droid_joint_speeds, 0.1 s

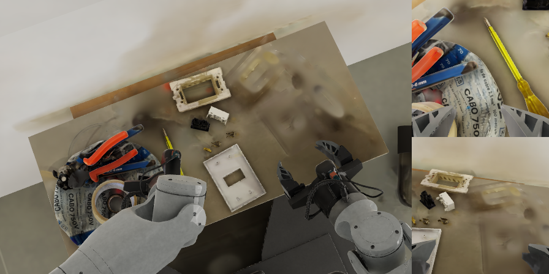R joints -137 -75 87 -107 8 3 -2, 261 -213 140, 81 11 -58, 15 -99 3, 79. L joints 60 -61 -7 -96 -86 37 67, 321 59 110, 36 6 -93, -43 -87 -22, 39. Camera 119 40 1276, 21 -8 -97, -36 -93 0

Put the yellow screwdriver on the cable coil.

[0.00, 0.00, 0.00, 0.00, 0.00, 0.00, 0.00, 0.00, 0.29, -0.08, -0.22, -0.06, -0.11, -0.56, 0.16, 0.49]
